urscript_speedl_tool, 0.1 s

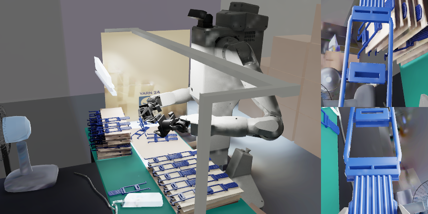R -115 721 1766, -32 17 -93, -42 -91 -2, 38. L -45 702 1609, -77 30 56, 41 91 9, 75. Camera 960, 0 34 94, 100 0 0

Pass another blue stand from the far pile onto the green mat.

speedl(in_tool([0.004, 0.005, 0.008, -0.01, 0.02, -0.01]), a=5) # right
rq_move(221) # right
speedl(in_tool([0.008, -0.002, 0.005, -0.01, 0.04, 0.03]), a=5) # left
rq_move(38) # left
